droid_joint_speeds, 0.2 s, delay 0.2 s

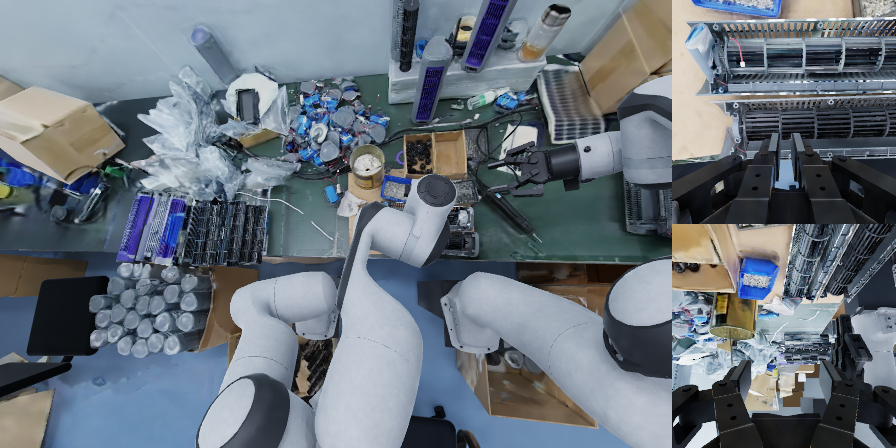R joints -20 -14 -13 -149 44 93 -7, 330 -263 267, -1 86 -50, -100 -1 1, 54. L joints 13 -38 -73 -153 -49 128 -60, 216 -65 157, 0 1 -100, -11 -99 -1, 10. Camera 47 31 939, 22 18 -96, 4 -98 -17

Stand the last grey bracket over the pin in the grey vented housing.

[0.00, 0.00, 0.00, 0.00, 0.00, 0.00, 0.00, 0.36, -0.02, 0.04, 0.00, 0.00, 0.02, 0.03, -0.03, 0.88]
